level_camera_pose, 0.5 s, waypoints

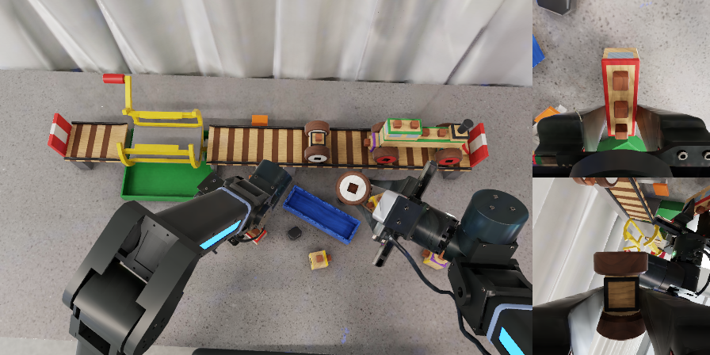R 141 586 182, -74 33 58, -46 39 -80, 31. L -63 800 190, -17 97 18, -67 2 -75, 31. Camera 845, -1 94 33, 100 1 0
R535647295426533558454539420031 L484700297483597518433502425031

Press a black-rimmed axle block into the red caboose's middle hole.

R533645298419535547469542415000 L489687301512596526426526438000
